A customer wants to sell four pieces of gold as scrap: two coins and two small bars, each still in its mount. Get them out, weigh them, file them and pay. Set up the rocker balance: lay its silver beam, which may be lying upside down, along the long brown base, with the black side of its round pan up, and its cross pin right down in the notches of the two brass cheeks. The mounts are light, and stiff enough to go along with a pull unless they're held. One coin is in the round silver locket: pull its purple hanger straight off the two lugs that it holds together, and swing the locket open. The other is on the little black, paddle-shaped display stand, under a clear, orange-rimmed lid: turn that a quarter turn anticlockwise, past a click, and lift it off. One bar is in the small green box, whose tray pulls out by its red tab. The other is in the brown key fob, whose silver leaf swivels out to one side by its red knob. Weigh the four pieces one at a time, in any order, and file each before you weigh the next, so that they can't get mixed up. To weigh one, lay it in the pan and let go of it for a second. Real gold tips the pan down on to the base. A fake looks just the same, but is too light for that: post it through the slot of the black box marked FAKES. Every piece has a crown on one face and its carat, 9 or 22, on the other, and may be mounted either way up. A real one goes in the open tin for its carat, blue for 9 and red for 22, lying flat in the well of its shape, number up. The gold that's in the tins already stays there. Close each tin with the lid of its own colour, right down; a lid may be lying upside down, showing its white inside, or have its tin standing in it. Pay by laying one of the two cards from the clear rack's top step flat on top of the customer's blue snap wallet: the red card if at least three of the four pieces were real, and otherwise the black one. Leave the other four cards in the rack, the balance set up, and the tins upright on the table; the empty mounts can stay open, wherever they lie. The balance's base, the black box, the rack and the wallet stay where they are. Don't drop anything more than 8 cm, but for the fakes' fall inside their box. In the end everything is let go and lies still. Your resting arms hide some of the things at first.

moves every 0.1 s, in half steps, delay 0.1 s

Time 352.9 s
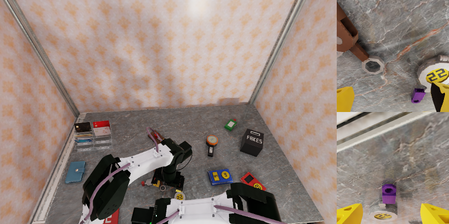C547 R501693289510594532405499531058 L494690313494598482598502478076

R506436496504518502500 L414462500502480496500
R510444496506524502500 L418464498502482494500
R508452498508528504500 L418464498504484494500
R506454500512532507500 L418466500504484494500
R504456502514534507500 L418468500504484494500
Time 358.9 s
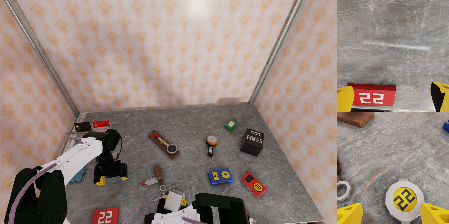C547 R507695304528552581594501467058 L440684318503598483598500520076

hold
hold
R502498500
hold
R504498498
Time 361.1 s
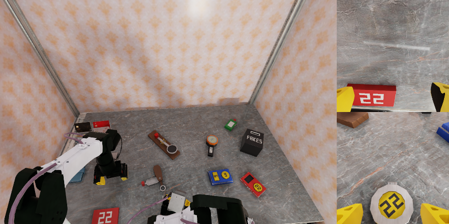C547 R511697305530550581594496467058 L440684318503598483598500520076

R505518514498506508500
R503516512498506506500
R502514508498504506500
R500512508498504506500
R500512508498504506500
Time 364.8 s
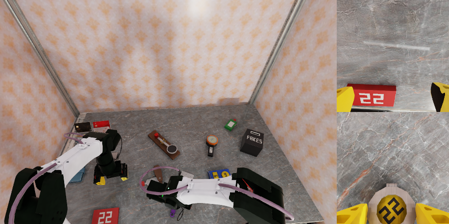C547 R516696310521591535592494461047 L440684318503598483598500520076

R472484495444492531490
R472484495444492533490
R472484493444492533490
R472486493444492533490
R472486493444492531490
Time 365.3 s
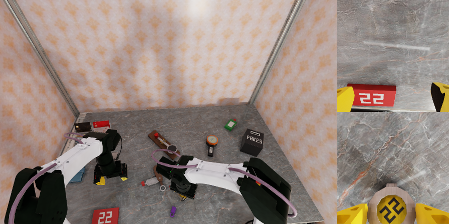C547 R517695312508600504592495461047 L440684318503598483598500520076

R472488495444492531490
R474490495444494531490
R474490495446494531490
R474490493446494531490
R474492493446494531490
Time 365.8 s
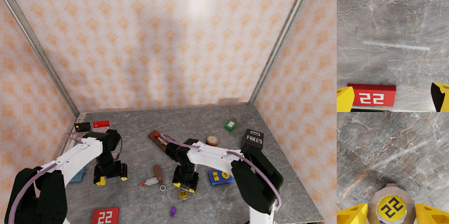C547 R517695314496596473592494462047 L440684318503598483598500520076

R474492493444494531490
R476494493444496531490
R476494493444496533490
R478496491444498533490
R477494489459498526490
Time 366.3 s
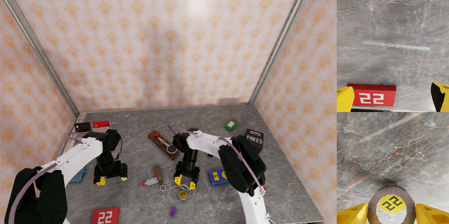C547 R517695316484581444593494464047 L440684318503598483598500520076

R477494487475498519490
R479492487487498513490
R481492489492498510490
R480492491492500508490
R480492491492500508490
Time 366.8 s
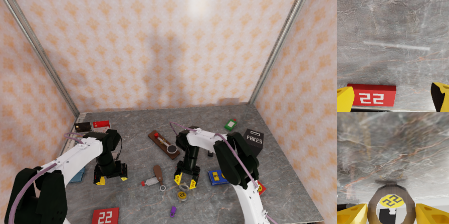C547 R517695315480575438594497466047 L440684318503598483598500520076

R482492493494502506490
R486492495
R492492496
R496496500
hold
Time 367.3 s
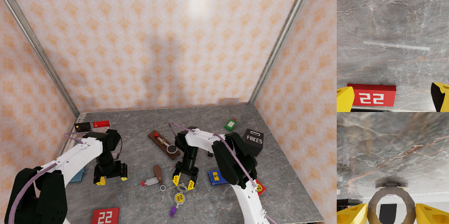C547 R515695314478573435594498465047 L440684318503598483598500520076

hold
hold
hold
R502498500500500500514 L526496495506508498467
R502498500500500500512 L555494489512514499467
R504492506500500500509 L579492484518518497482
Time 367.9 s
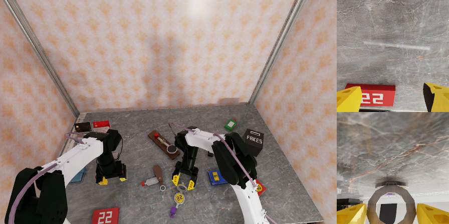C547 R515695314477573436594498465059 L444684317502598483599501515044

R506488510 L585492482524516497500
R507484516 L583492482526512495500
R510490510 L553496491520506497500
R519486513 L554500495520504495500
R531484518502500496500 L558502495522506497500
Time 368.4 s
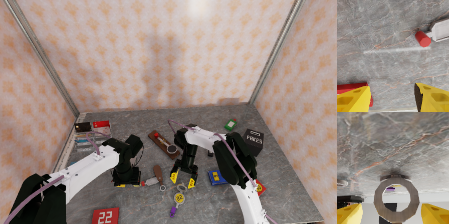C547 R514692316477573436594499466059 L460683313502600492600498502043

R537478526 L575504490526512497500
R535484524 L556500495524508497500
R555486519512498497500 L554502501526506497500
R573488516520498495500 L556504503528506497500
R593486514526498495500 L572506497530512497500
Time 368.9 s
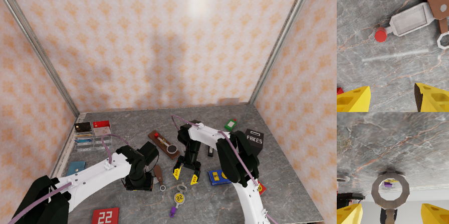C547 R519689318476573436593498464059 L474684309504600500600497491043

R575484518528498497500 L556506501524508497500
R573486524534496500500 L554510505524506497500
R579494522536496500500 L560516507526508499500
R593496520538496500500 L576520504528512499500
R577496526534496500500 L564514509524508497500
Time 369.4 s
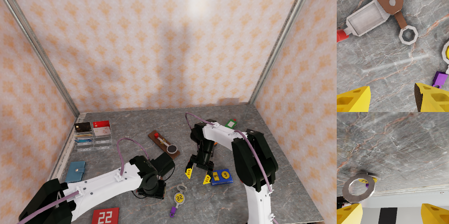C547 R534686319476579444592501462059 L487686304504599509598498479043

R573496528536496498500 L567510517526506495500
R571500523536494498500 L575504522528506491500
R575498518534494498500 L581506520530510491500
R561498521530496497500 L561502517524506491500
R553500523530496495500 L551500522524504493500
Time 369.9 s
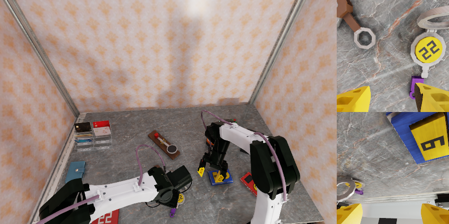C547 R545684321474585455592507461059 L499690301506598517595500469043

R547504518526494495500 L547498524522502493500
R549502516526496495500 L551500520522502493500
R547500518526496495500 L547502518520502493500
R539500516524496495500 L537498520518500493500
R535500516522496495500 L533496524516500493500
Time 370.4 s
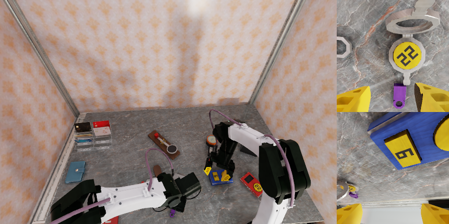C547 R551684321474588460592510462059 L505692301507597522594501466043

R533502516520498495500 L531496522516500493500
R533502516520498495500 L533496520516500493500
R533502514520498495500 L533498518516502493500
R533500514522498495500 L533498520516502493500
R529500513520498495500 L527496521514500493500
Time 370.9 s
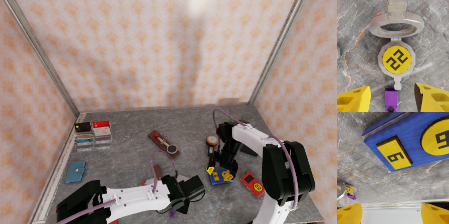C547 R553684322474589462592511463059 L508692300508597524593502463043

R525502515518498495500 L521494523514498493500
R521504515516498495500 L519492523514498493500
R519504513516498495500 L517492521512498493500
R519504513516498495500 L517492521512498493500
R519504513516498495500 L515492519512498493500
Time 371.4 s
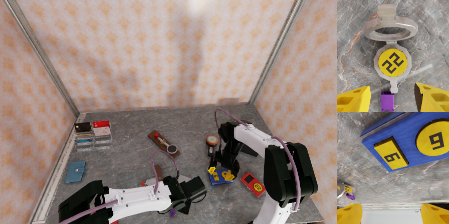C547 R554684322474590464592512463059 L509693301509596526593502463043

R515502513514498495500 L513492517510498494500
R510500510510500496500 L508496510506498496500
R504502506 L504498506
hold
hold
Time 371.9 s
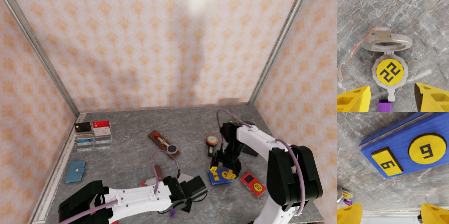C547 R556684324476592470593512465059 L511692303511595530593501464043

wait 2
L498512504
L498522508500496500500
L498524508
L494528508
L492530508
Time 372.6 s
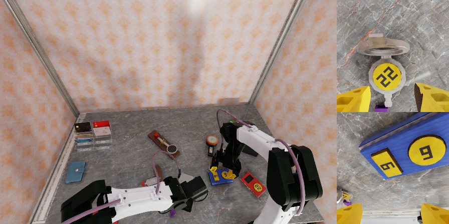C547 R556684324476592470593512465059 L513693304512594531594500465043

L490530508
L486532505
L482534507
L480532507
L478532507498498506500
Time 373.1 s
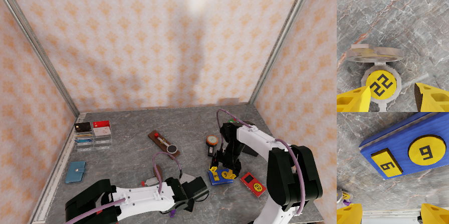C547 R556684324476592470593512465059 L514696304513594532594499465043

L478532507498498506500
L478528505498498506500
L478524503498498506500
L478522503498500506500
L476520501498500506500
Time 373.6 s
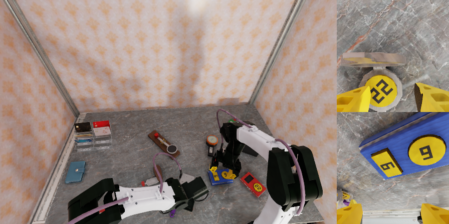C547 R556684324476592470593512465059 L515697305514594532594498465043

L476520501498500508500
L476520501498500508500
L480516501498500506500
L486510501
L492506500
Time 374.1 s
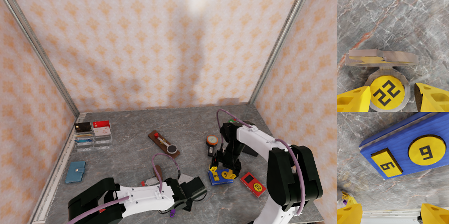C547 R556684324476592470593512465059 L513699306512594532594500466043

L492506498
L492506498
L492506498
L492506498
L492506498
L492506498
L492506498
L492506498
L492506498
L492506498498498502487
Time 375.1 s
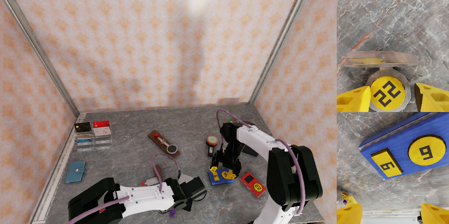C547 R556684324476592470593512465059 L513699306512594532594500465043

L492506498498498502487
L496504496496500500493
L496506492
L496506492
L496506492
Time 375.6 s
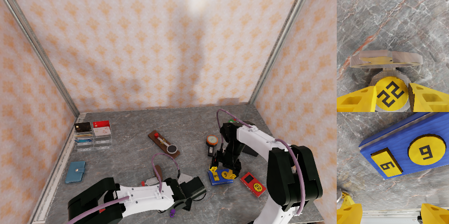C547 R556684324476592470593512465059 L512699306511594533594501466031

L496506492
L496506492
L496506492
L496506492
L496506492
L496504492
L496504492
L496504492
L496504492
L496506492
L496504492
L496506492
L496506492
L496506492494500502512
L496504492494500502512
L494506492496500502507
L494506492
L496504492
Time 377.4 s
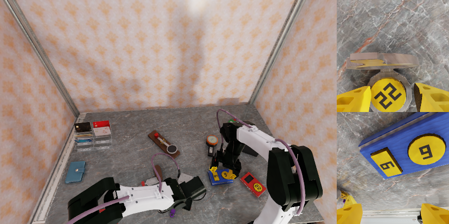C547 R556684324476592470593512464059 L513699307512593533594500466042

L494504492
L495492488
L493480484
L491468482
L489456477
L491448478
L501438484
L512438491504500490500
L520442495507500488500
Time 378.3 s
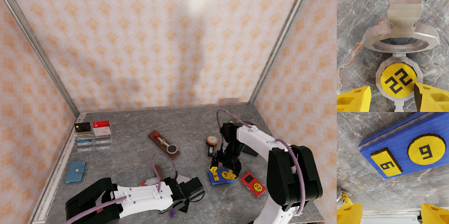C547 R556684324476592470593512464059 L507698304505596529594505466042

L526446497507500486500
L528448499507500486500
L532448502509500484500
L534448502509502484500
L532452504509502484500
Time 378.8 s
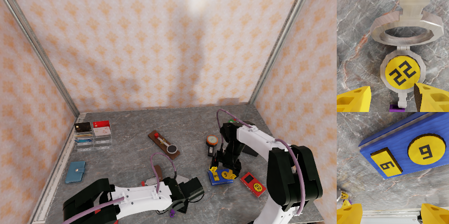C547 R556684324476592470593512464059 L507696302506596528594504466042

L526464507507500488500
L514480509504498494500
L506496506
hold
L498504502
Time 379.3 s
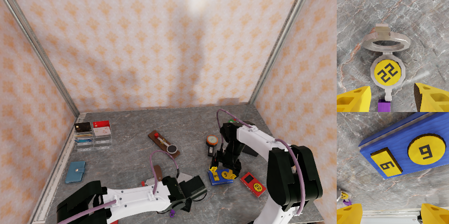C547 R556684324476592470593512464059 L511691303512594531594499466042

L498504502
L498504502
L500504502
L500504502
L498504502
L498506502
L498506502
L498506500
L496518504500504500500
L494528508500506500500
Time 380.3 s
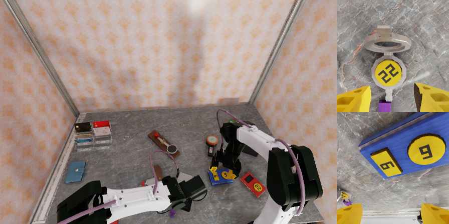C547 R556684324476592470593512464059 L511691303511594531594500466042

L492530506500506500500
L492538508500506502500
L494540510500506502500
L496538510
L491538512
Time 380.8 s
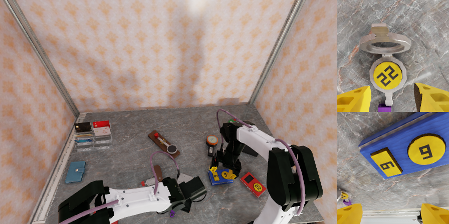C547 R556684324476592470593512464059 L511694303512594532593501464042

L491538512
L491536512
L491536512
L491534512
L492530510
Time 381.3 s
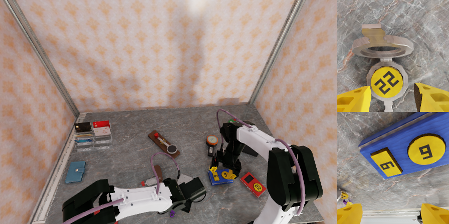C547 R556684324476592470593512464059 L512697304512594532593501463042

L490526508
L490524506
L490522506
L488524505
L488524505
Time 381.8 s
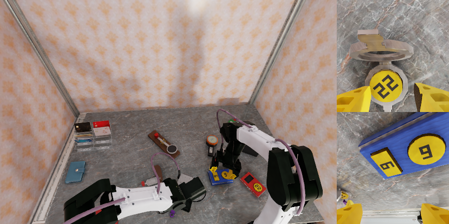C547 R556684324476592470593512464059 L512698305512594532593500463042

L490520504
L496510502
hold
hold
hold
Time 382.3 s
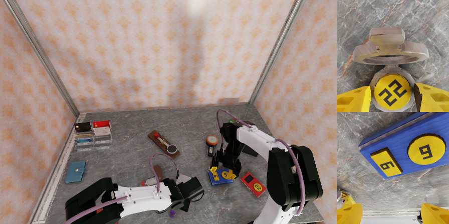C547 R556684324476592470593512464059 L510700306512594532593501463042

L498502496
L498502496
L498502496
L498502496
L498502496
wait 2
L498502496498500500488
L498502498498500500488
L496502498498500502493
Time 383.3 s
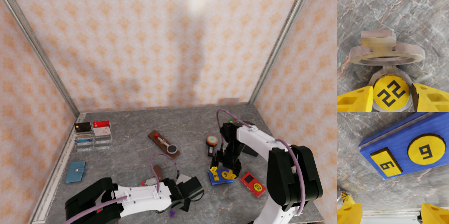C547 R556684324476592470593512464059 L511700306513594532593500463035

L496502498498500502495
L496502498
L496502498
L496502498500500502506
L496500500
L496500500
hold
L498494498
L498488498
L498478498
L498470498
L498462498
L498454498
L500428500
L506402504
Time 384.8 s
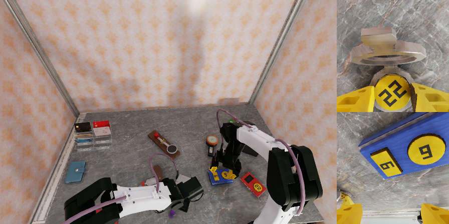C547 R556684324476592470593512464059 L509700304509595529593503463035

L493370516502502492500
L481346527505504486500
L460344550505508484500
L447356566503512486500
L458388576501516488500
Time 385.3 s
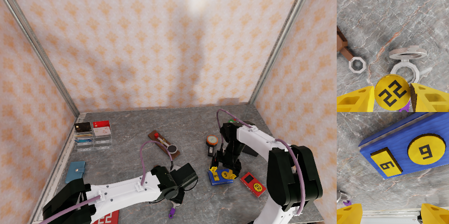C547 R556684324476592470593512464059 L501681311512596527593499463035

L476414579500520490500
L492428576503522488500
L506442578503522488500
L512460585502520490500
L516472589500520492500
